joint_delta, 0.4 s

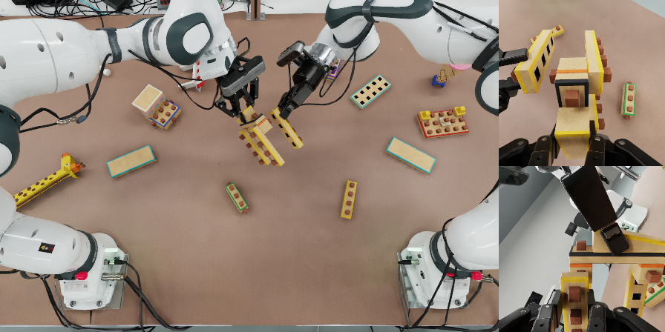R joints -2 41 36 -96 51 86 -69, 343 -55 277, -83 55 -9, 34 36 -87, 31. L joints -13 14 -33 -108 -24 116 105, 356 39 260, -38 -33 -86, -65 76 0, 32. Camera -89 23 1038, 35 1 -94, 0 -100 -1

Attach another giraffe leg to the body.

R505494499493499514501469 L500500500500500500500468
